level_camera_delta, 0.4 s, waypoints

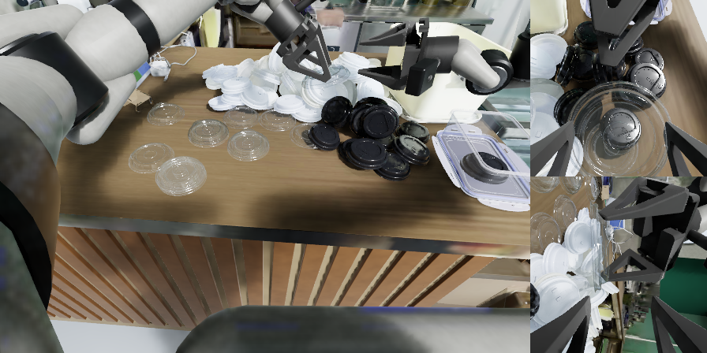R 185 190 491, -90 19 39, -17 -98 7, 48. L 115 213 496, 72 66 -20, -20 -9 -98, 73. Base. Camera 373, 0 72 70, 100 -1 0

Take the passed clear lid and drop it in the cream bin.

R499500499500500499500 L505497505500500498498 B500500500
